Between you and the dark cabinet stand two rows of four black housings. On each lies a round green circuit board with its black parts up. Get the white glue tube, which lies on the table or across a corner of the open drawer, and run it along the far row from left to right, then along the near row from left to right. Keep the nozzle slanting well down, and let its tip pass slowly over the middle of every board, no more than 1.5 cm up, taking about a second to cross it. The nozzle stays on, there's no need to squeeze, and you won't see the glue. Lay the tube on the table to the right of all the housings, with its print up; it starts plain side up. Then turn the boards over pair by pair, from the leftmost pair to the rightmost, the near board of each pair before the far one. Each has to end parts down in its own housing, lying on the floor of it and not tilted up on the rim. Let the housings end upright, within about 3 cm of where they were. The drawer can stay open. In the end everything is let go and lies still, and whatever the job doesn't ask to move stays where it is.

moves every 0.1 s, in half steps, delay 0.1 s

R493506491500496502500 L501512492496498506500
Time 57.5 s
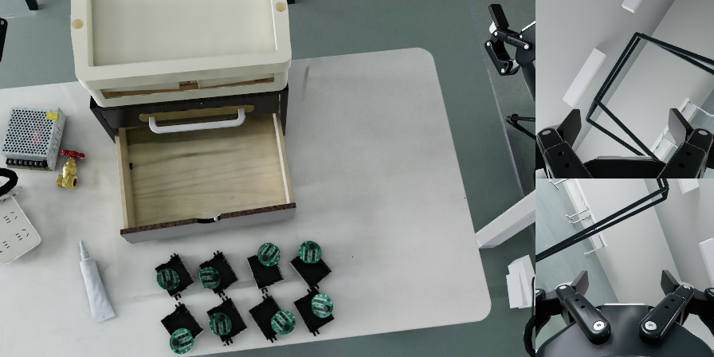C571 R586656377475489596540408500088e594653251 L401631368513458590447421470088e398650247

R484512481498494504500 L501524486489496511500
R467528457496486506491 L503554468478492524491
R455540438493478507491 L504578454469488534491
R441556419489472511485 L507604436458490545485
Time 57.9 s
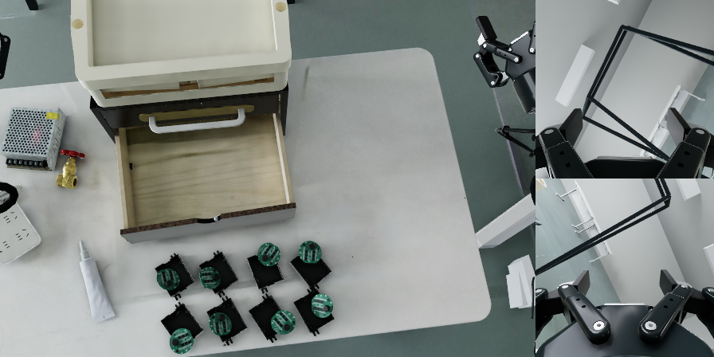C571 R578660370465490593544410507081e598654246 L403640363512473595461410479080e390648240

R429562408487468513490 L508616426452490552490
R426568402485466513485 L504618422451494556486
R426568402485466511490 L506618422451500556490
R426570402483466511493 L506616424451506556494
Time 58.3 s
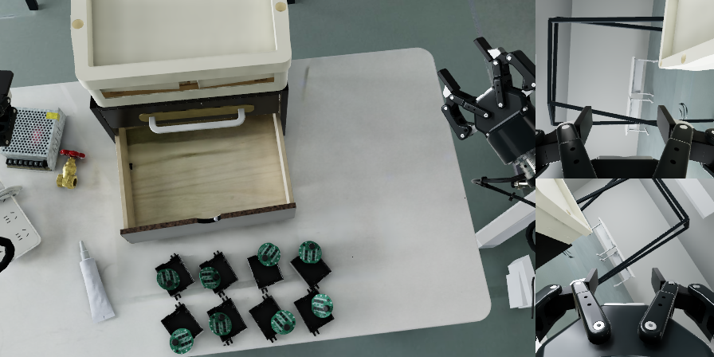C571 R562671350445493583548416526063e604656237 L405665348511513599500401513064e380640228

R426568402481468510500 L510610425451510554500
R424566401481468510500 L508610424450514552500
R422564401481466510500 L510610425450518550500
R424566403479468508500 L508610426450522548500
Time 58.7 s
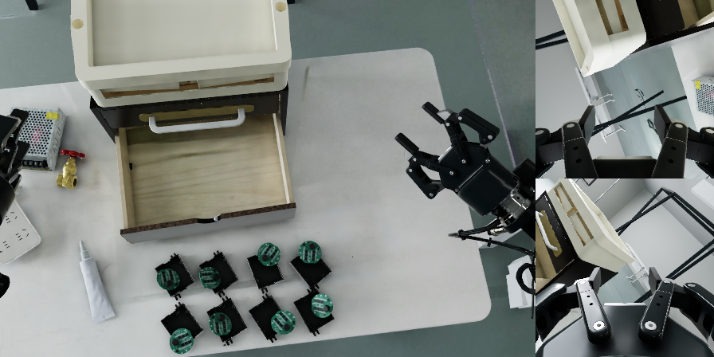C571 R546684330426498568546425547062e606657232 L407690332508551585539420545063e378633225

R422564403479468508500 L512612427450526544500
R420562401477468508500 L514612427449532540500
R420562403477468508500 L516614427447536538500
R418562403477468506500 L510612429447538536500
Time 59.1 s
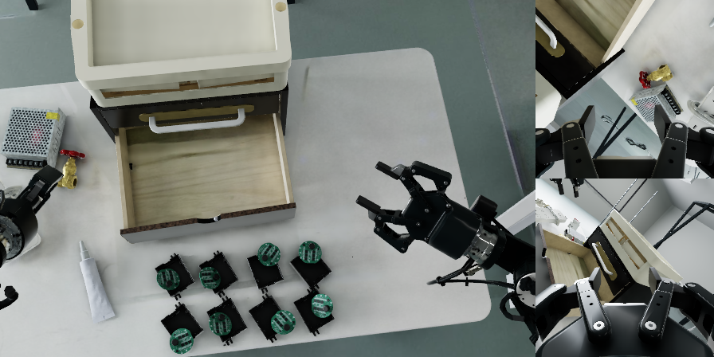C571 R531697311413503549536435568062e605660230 L409714316503581558570456556063e381632230

R418562403477468506500 L514614427447540532500
R418558401478468504500e480540498 L512610431450540524500
R418558403476468504500e476544500 L513608435450540520500e562514571
R425554411476472504500 L506594450461530515500e563514563
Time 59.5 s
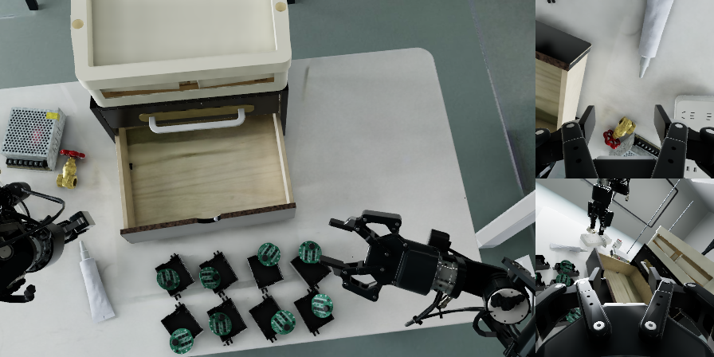C571 R514709291404507527520449584062e602666231 L411737301499597524590490543063e388635240

R431552418480474502500 L507574468473524510500
R448534444486482501500 L505546484486512505500
R463522463490488501500 L503528488494504501500
R481508484496494500500 L500510496e513496509
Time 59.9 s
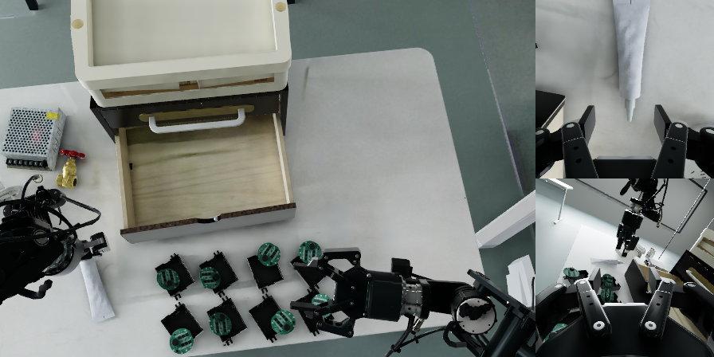C571 R504717278401509512508459591062e598671232 L412747297497599512594499534063e396638248

R493504493 L498506496e511492509
hold
hold
hold
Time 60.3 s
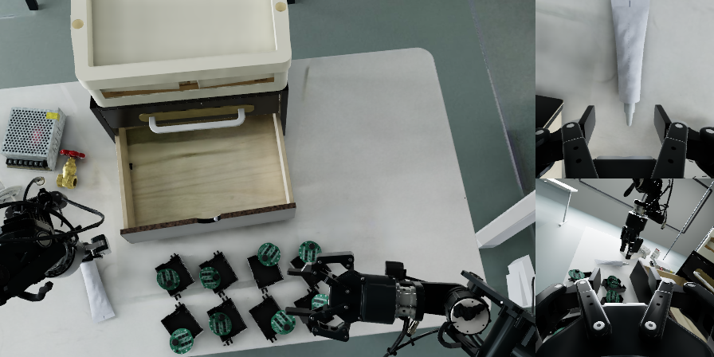C571 R503718277401509511507459591062e598671233 L412748296497599512594499534063e397638249

hold
L500506500
L498512498
L497530494
L495544490e517522511
L497552486e519526512
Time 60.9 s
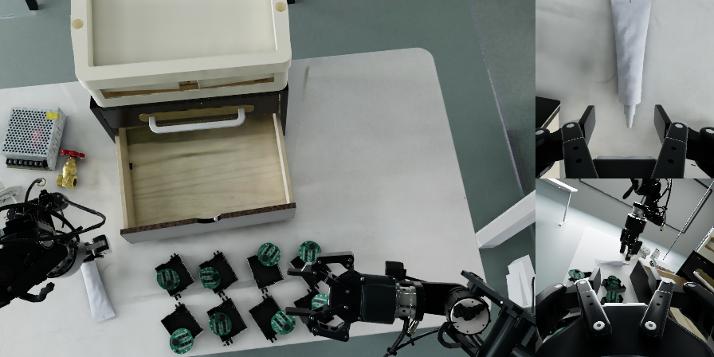C571 R503718277401509511507459591062e598671233 L411752296497599512594498534063e398641249

L497552486
L497542488
L497532488
L499516494
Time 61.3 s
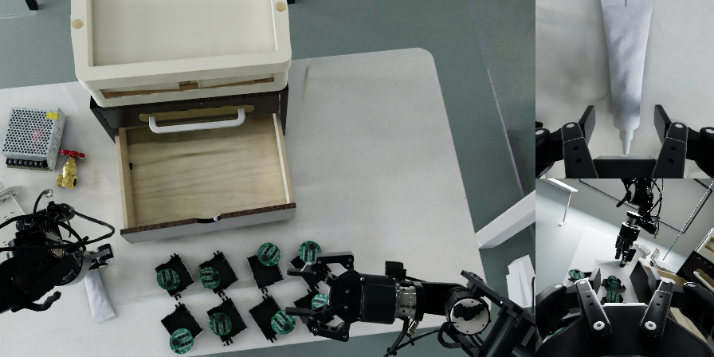C571 R503718277401509511507459591062e598672233 L411760295497599512594499534063e401645250

L498508496
L498502498500500502460
L500504496500500502460
L500504496498500500470
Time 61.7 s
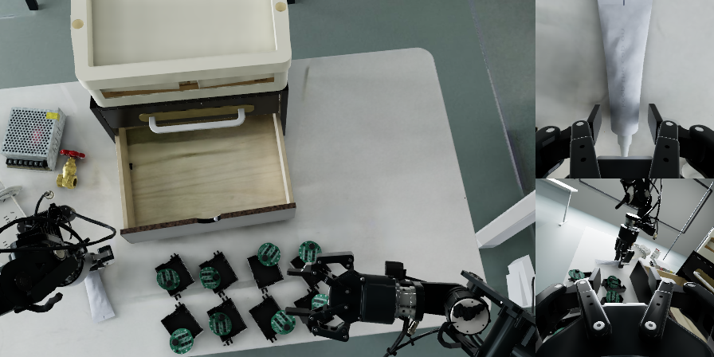C571 R503718277401509511507459591062e598672233 L411761295496599512594499534032e401646251

L500502496498500500489
L500502498500500500492
L500502498500500500492
L500496498500500500492
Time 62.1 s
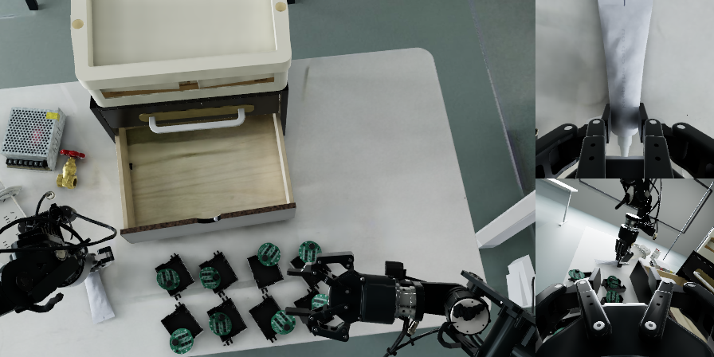C571 R503718277401509511507459591062e598672233 L411761294496599512594499534029e401646250

L500490498
L508468497500498496490
L516448499503494492490
L544442498504484480490
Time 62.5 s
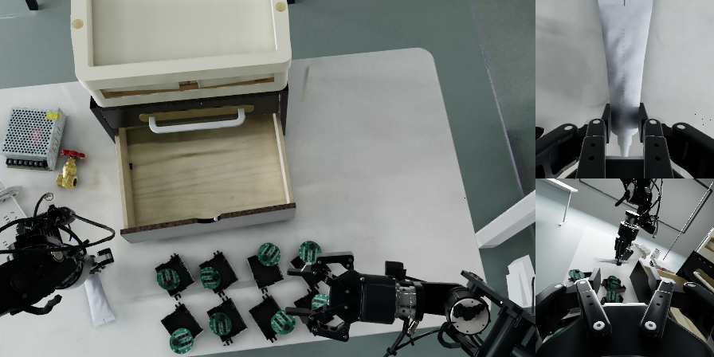C571 R503718277401509511507459591062e598672233 L413756293499599512594497535029e399642249

L569444496504476470490e479458486
L595448490503466460490e477468484
L609448487500462454490
L620450484496462448490
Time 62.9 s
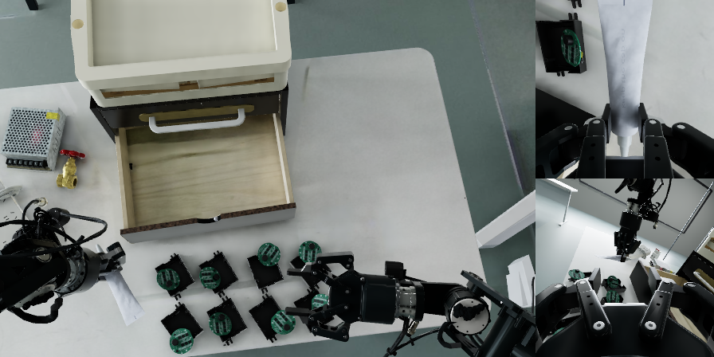C571 R503718277401509511507459591062e598672233 L432746291523596515579472555029e394637246

L620452484494462447490
L620456478488462447490
L624454478484464447490
R488500501 L624456478480468446490
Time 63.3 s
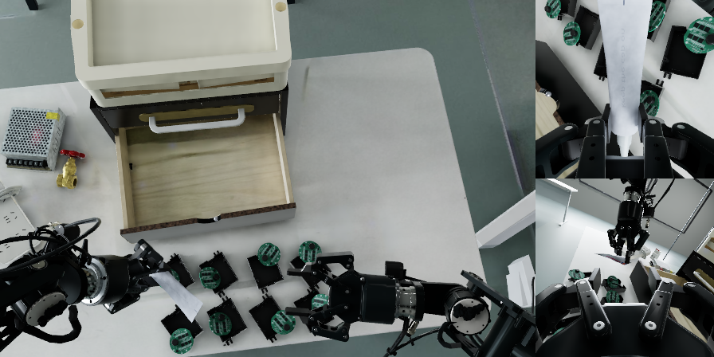C571 R503718277401509511507459591062e597672233 L457736287553582519545453576028e391639243

R476500502 L628456479478470446490
R472498504 L616462478478476452490
R476498504498500502500e486516501 L604466479479480458490
R486498503e490514497 L573476486486488471490
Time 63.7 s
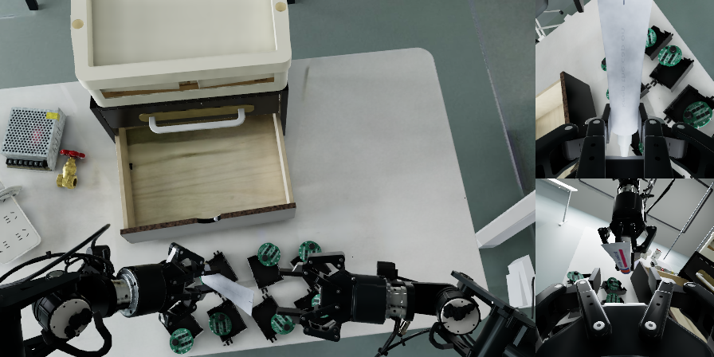C571 R499718278401509511507459591062e596673233 L480728283575563521512456589028e391646243

R494502498 L549484488490494481490
L522492498495496490490
L508496501
hold
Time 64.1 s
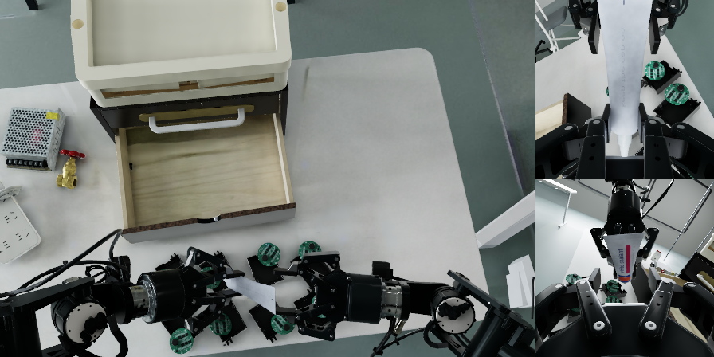C571 R498718278401509511507460591062e595674233 L486726282579557520506459591028e393649243

hold
hold
R494502501
R488504503
R469504505
